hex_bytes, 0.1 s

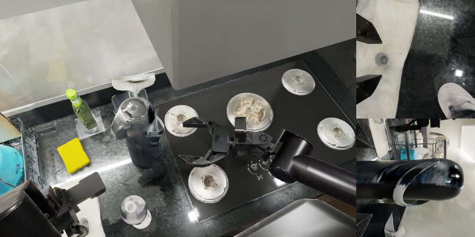R -6 717 314, -99 11 11, 11 0 99, 103. L -283 787 91, 0 100 1, 55 1 -83, 55. Camera 861, 0 88 48, 100 0 0

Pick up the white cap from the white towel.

8008008008008008000007FB80B82880080080079E
